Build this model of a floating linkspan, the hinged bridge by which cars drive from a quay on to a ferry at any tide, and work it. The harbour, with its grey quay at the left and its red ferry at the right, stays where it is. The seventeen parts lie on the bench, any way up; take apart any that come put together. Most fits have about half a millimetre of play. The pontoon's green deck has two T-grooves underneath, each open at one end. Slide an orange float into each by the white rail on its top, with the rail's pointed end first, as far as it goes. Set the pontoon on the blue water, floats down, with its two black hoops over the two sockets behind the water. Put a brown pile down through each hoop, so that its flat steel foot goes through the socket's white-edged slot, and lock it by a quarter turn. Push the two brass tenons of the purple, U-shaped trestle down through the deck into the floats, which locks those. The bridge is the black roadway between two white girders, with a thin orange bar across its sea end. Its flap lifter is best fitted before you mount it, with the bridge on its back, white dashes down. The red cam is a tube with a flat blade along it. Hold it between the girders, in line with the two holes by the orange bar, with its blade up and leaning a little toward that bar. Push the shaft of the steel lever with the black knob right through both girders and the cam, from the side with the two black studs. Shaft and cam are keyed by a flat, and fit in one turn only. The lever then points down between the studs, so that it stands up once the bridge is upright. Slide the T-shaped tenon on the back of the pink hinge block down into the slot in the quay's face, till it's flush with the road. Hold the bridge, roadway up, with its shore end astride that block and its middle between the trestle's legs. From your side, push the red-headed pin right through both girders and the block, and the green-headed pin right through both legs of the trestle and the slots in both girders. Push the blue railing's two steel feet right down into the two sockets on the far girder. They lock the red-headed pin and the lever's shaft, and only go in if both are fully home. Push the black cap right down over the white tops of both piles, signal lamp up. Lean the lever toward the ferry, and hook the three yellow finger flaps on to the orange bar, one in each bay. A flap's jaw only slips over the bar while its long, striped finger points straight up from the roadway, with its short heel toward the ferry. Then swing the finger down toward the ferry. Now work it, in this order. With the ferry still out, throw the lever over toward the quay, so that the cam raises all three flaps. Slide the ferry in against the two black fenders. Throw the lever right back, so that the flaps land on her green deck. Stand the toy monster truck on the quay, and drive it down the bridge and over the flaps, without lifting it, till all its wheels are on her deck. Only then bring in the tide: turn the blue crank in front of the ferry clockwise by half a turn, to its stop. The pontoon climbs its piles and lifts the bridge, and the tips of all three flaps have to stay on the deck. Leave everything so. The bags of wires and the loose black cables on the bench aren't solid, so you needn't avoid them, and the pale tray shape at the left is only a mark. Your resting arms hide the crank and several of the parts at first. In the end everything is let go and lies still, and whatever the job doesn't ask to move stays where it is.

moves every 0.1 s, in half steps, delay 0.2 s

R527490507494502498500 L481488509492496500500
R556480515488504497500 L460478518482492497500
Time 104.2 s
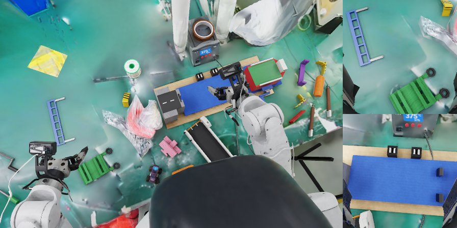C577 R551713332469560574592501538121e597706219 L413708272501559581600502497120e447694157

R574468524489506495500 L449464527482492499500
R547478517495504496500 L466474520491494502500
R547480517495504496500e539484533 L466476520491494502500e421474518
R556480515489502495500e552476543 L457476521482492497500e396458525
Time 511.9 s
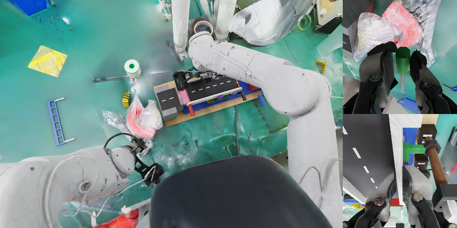C577 R538733341515599504471501596007e573626290 L474717272515592535423533446016e448582240

L561500511503506497500
L579500513505508497500
L552500506502506499500
L552500506501506496500e503514513
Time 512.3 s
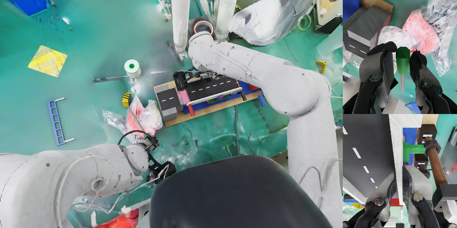C577 R538733341515599504471501596007e573626290 L485717274518591536422536449016e451584243

L563500511501506496500e504518516
L579498513504508495500
L552498508503506497500
L551500504503506497500
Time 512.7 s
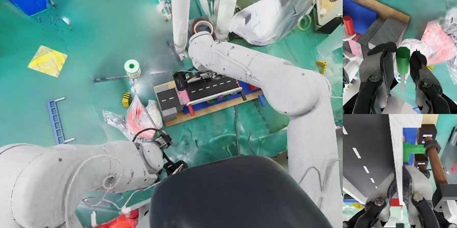C577 R538733341515599504471501596007e573626290 L499717276522590537420538454016e455587246

L562500507503506497500
L579500507501508496500
L552500506e502522517
L552498506503504497500e497526518
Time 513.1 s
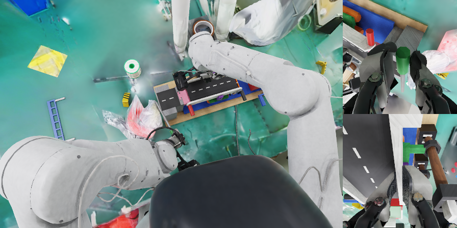C577 R538733341515599504471501596007e573626290 L510718277525589537419540458016e459590249

L565498505504504495500
L581498506504506495500
L553500504e504528516
L553500502501504498500e497532520
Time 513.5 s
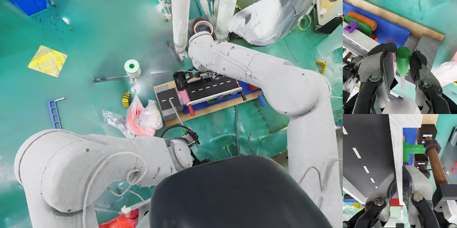C577 R538733341515599504471501596007e573626290 L522717279528588538418543461016e461594252

L566500501499504496500
L582498504502506494500
L551500502
L551500502502504499500e499542518
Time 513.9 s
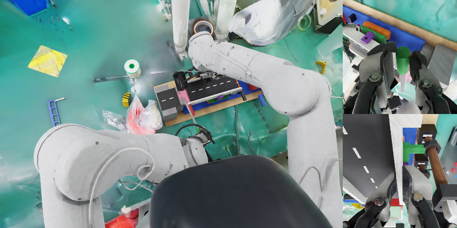C577 R538733341515599504471501596007e573626290 L534718279531587538418545464016e464600255

L563502503502506499500e500554523
L581502499500506492500
L552502500
L550504499501504498500e509544513
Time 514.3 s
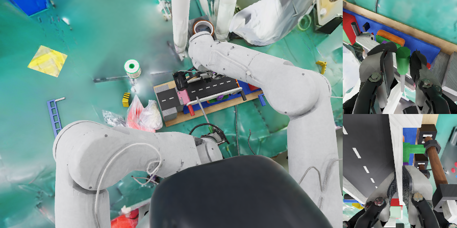C577 R538733341515599504471501596007e573626290 L545718280534586538417546468016e467608258

L564506501502506499500e512560516
L582508496502506494500
L553506496
L542522499501502496500e511558507
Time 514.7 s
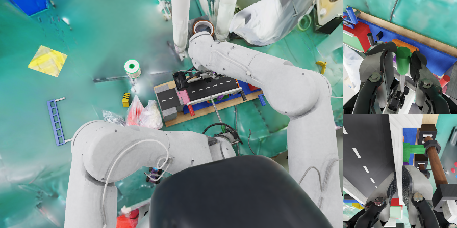C577 R538733341515599504471501596007e573626290 L555719280536585538417548472016e471616260

L548540501e512580508
L552548491499502498500
L535526495
L508528500e491554504
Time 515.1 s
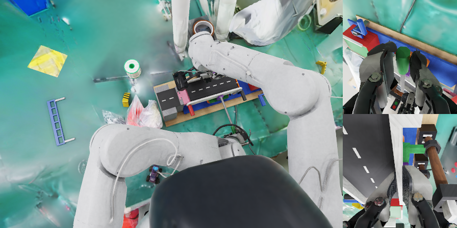C577 R538733341515599504471501596007e573626290 L566726279539584539417550475016e475628261

L499534504e478568504
L499540496
L502530499
L499524502e488544497
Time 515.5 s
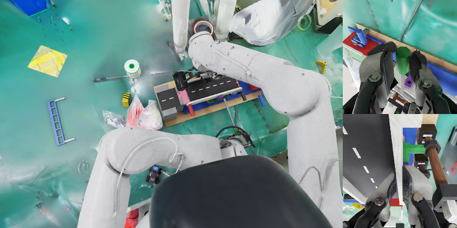C577 R538733341515599504471501596007e573626290 L567731279539584539417550476016e475637260

L500520500e482550497
L501518498
L502512499
L499510502
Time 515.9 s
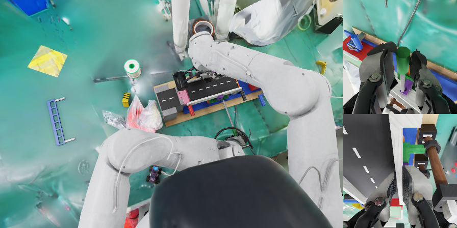C577 R538733341515599504471501596007e573626290 L567736279539584538417550475016e474645260

L500512500e485540494
L500512500e481546493
L501510498
hold
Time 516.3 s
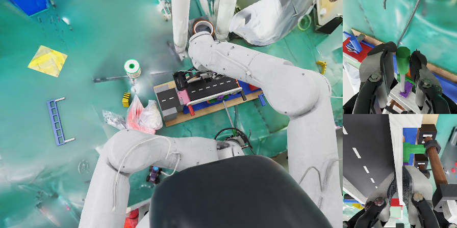C577 R538733341515599504471501596007e573626290 L567738279538584539417549476016e473649259

hold
hold
hold
hold
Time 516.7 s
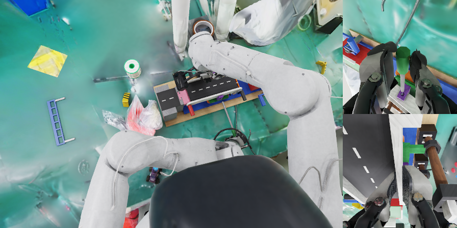C577 R538733341515599504471501596007e572626290 L567739279539584539417550475016e472651259

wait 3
R500498500501500496495 L496500505
R500496500504500493495 L495500511
L494498515
L494498515502498501500e485522496
L495498509e485530494
hold
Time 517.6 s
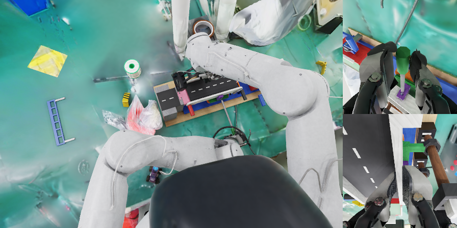C577 R538733341517598505471500596007e571626290 L566738282538584539417550475016e471651259

hold
L500500500
L499500504
L498500506
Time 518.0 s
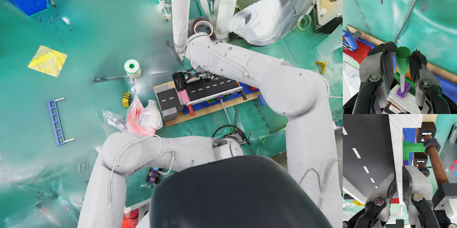C577 R538732341518598505471500596007e571626290 L566738282538584539417550475016e469655258

L498500508
L497500510e491514495
L497500512e491516495
L497502503
hold
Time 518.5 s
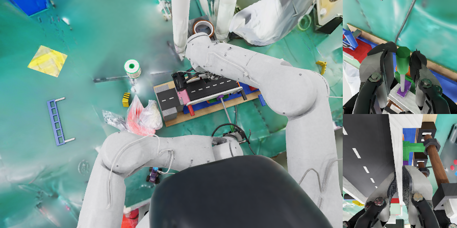C577 R538732341518598505471500596007e571625290 L566738284538584540417550475016e469655258

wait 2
L499500502
L499502504
L499500504
hold
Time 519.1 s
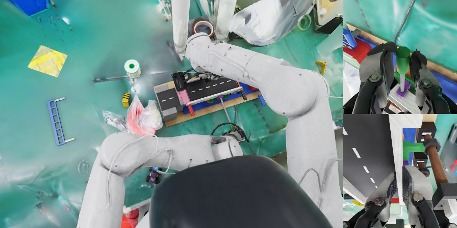C577 R538732341518598505471500596007e571625290 L565738284538584539417550475016e468656258

L499500504
L498500506
L497500510
L495500511
L494500513
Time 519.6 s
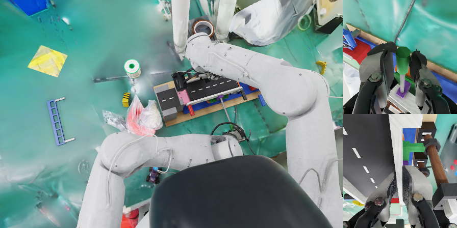C577 R538732341518598505471500596007e571625290 L565739285539584539417550475016e468656258

L497500512
L497500510e497508497
L498500508e495508496
L499500504
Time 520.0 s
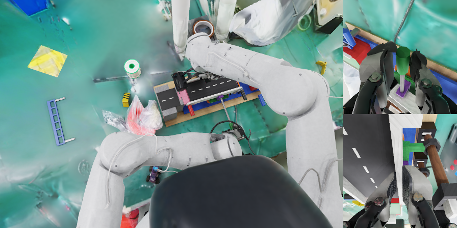C577 R538732341518598505471500596007e571625290 L565738286538584539417550475016e468656258

L497500503
L497500503
L497500503
L499500504
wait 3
L496500507502500501508
L494498513
L492498521
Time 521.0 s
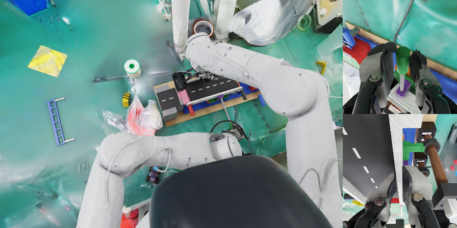C577 R538732341518598505471500596007e571625290 L565739286538584539417550475016e467657258

L492500523
L495500517
L499500512
L500500508
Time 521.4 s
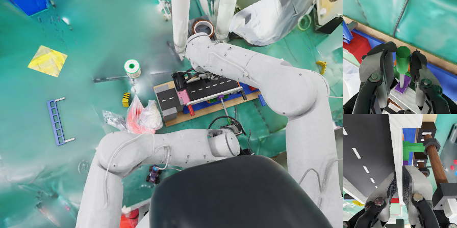C577 R538732341518598505471500596007e571625290 L563738291538583540417550475016e466656258

hold
L499502502
L499502504
L498500506
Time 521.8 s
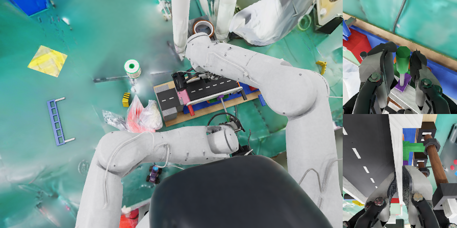C577 R538732341518598505471500596007e571625290 L562738294538583540417550475016e466655258

L500500506
hold
L503502497
L505502491
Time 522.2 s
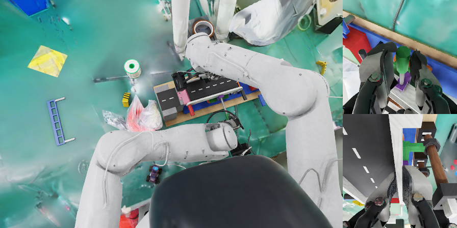C577 R538732341518598505471500596007e571625290 L561738296538583540417550475016e466655258

L505502491
L504500493
L504500493
L503500497
hold
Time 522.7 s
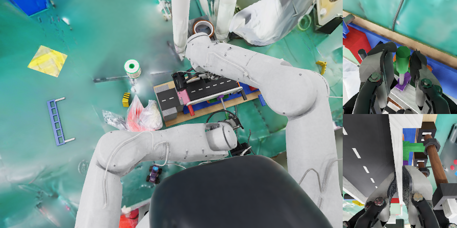C577 R538732341518598505471500596007e571625290 L562738296538583540417550475016e466654258

hold
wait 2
L499500504
L497500510
L494500515
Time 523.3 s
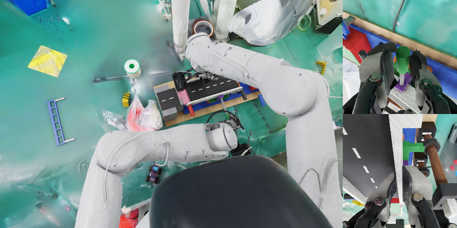C577 R538732341518598505471500596007e571625290 L562738295538583540417550475016e466654259

L493500519
L492500521
L491500525
L489500524
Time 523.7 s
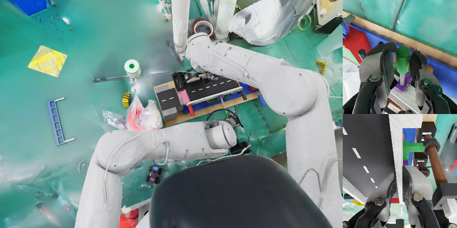C577 R538732341518598505471500596007e571625290 L562738297538584539417550475016e466654259

L490500520
L493500517
L493500517
L493500519
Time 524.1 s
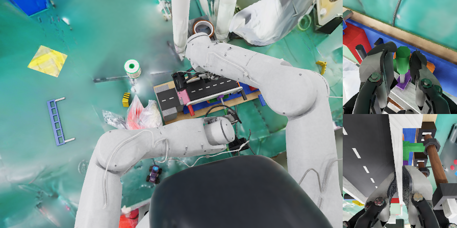C577 R538732341518598505471500596007e571625290 L560738301538584539417550475016e466653259

L493500517
L494500513e494508498
L496500507e494508498
L496500505
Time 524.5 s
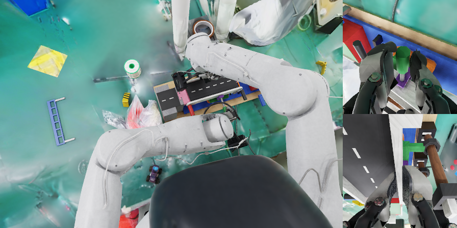C577 R538732341518598505471500596007e571625290 L560738303538583540417550476016e466653259

L496498505
L497498503
L497500503
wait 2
L495500509498498508500
L494500515494498513500
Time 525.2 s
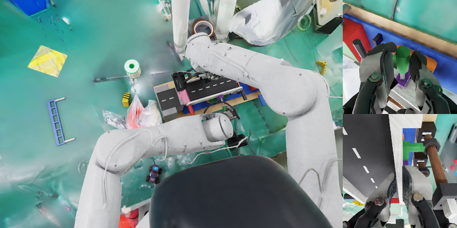C577 R538732341518598505471500596007e571625290 L559738304538583540417550475016e467653259

L498498516495500517500
L496498514497500520500
L498498508503500497500
L500500506510500472500
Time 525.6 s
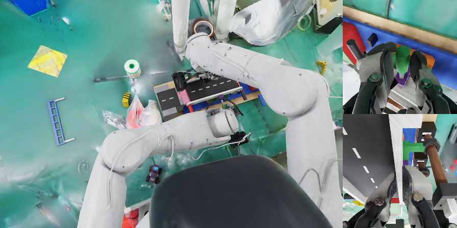C577 R538732341518598505471500596007e571625290 L559738306528589536412539473016e469652259

L495504503510500463500
L494504498510500463500
L492504500503500490500
L491506502495500517500
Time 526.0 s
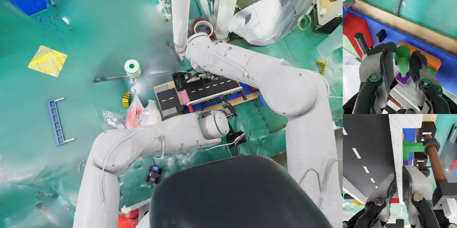C577 R538732341518598506471500596007e571625290 L560738307548577542424561477016e464653259

L501498504492500531500
L501498504490500535500e566480500
L500498506496500524500e548488499
L502496507499500510500
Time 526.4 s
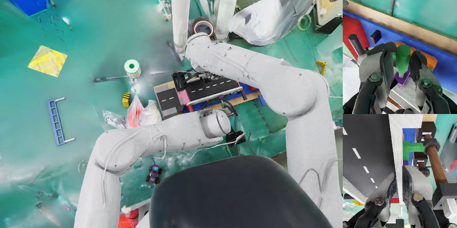C577 R538732341518598506471500596007e571625290 L558739306533587537414544474016e466653259

L498500506503500488500
L498500506510500470500
L495502505512500464500
L493502504511498466500
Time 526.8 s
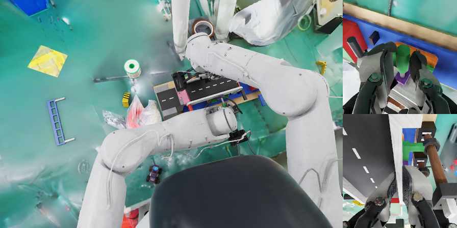C577 R538732341518598506471500596007e571625290 L559738307539583539418551475016e467653259

L493502502501498496500
L494504500491500526500
L501498502490502537500
L500498506490500537500e573478497
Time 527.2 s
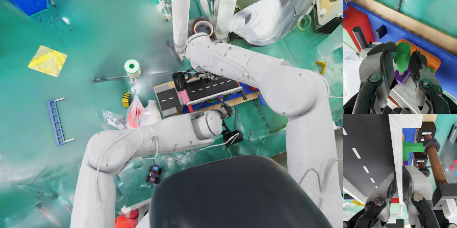C577 R538732341518598506471500596007e571625290 L558738308542581541420554475016e463655258

L500498506495500519500
L502498507502500499500
L498500506508500479500
L498500506511500468500
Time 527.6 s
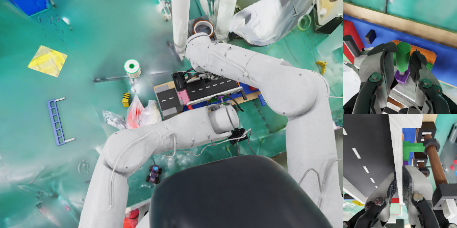C577 R538732341518598506471500596007e571625290 L558738308531588537413542473016e469652259

L495502503510500470500
L493502502509498475500
L496502501499500504500
L499504498490500528500
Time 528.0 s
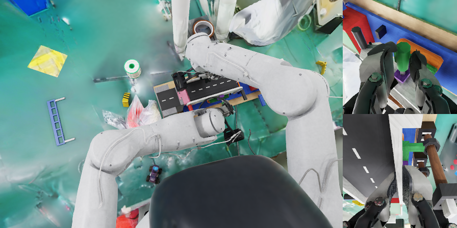C577 R538732341518598506471500596007e571625290 L558738310548576543424561477016e463655259

L502500501494500521500
L502500501498500506500
hold
hold
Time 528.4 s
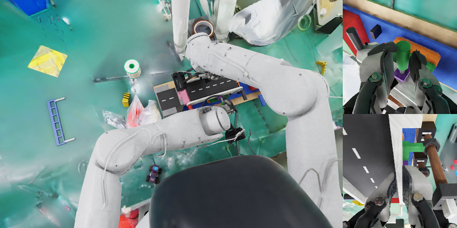C577 R538732341518598506471500596007e571625290 L558738310538583540418551474015e466653259

hold
L500500500500502500504
hold
L500500500500500500514
L500500500500500500507
hold
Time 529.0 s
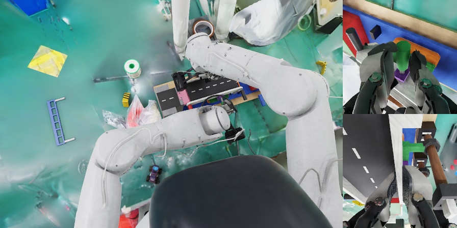C577 R538732341518598506471500596007e571625290 L558738310538583540417550475018e466653259

hold
hold
hold
hold
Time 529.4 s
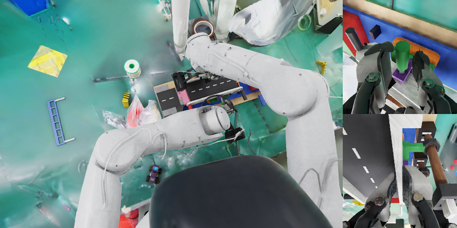C577 R538732341518598506471500596007e571625290 L557738310538583540417550475022e466653259

L503500497
L505502491
L505504489
L505502489
L504500495
L503500497500500500494
L502500499500500500494
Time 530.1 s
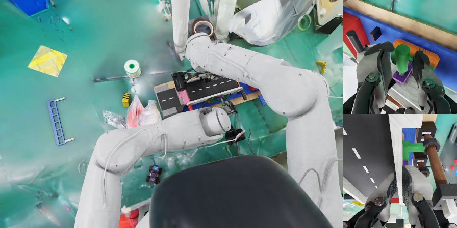C577 R538732341518598506471500596007e571625290 L558738309538583540417550475022e466654259

L501500498500500500489
L501500498500500500490
L501500498500500500491
L501500498500500500495
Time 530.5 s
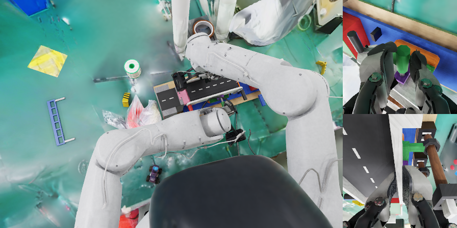C577 R538732341518598506471500596007e571625290 L558738308538583540417550475016e466654259

L501500498500500500495
L501500498500500500495
L500500500500500500504
hold
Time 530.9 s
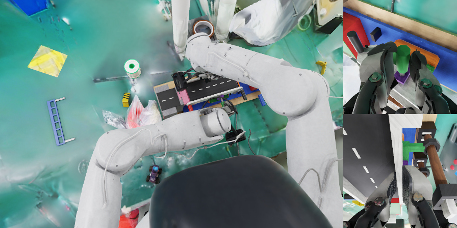C577 R538732341518598506471500596007e571625290 L558738308538583540417550475016e466654259

hold
L501500496500500500508
L500500492
L498500493497500503500
L494500498498500508500
L492500508494500521500
L492500512491500533500
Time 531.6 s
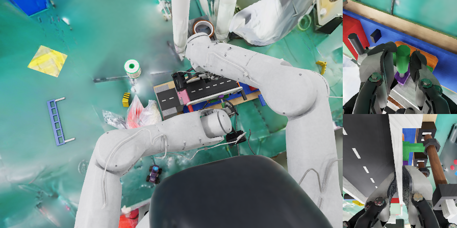C577 R538732341518598506471500596007e571625290 L558738307537584539416548474016e468653259

L494500513496498522500
L494500515506498493500
L493502511509500475500
L492502508510500470500
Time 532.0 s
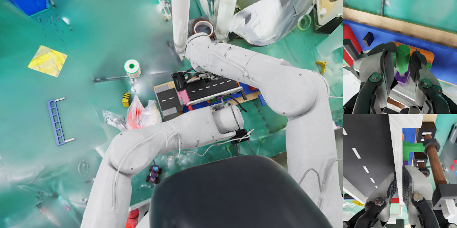C577 R538732341518598506471500596007e571625290 L558738308527590536411537473016e473651258

L494502507511498468500
L493502504507498475500
L493504504504500485500
L495504505498500508500
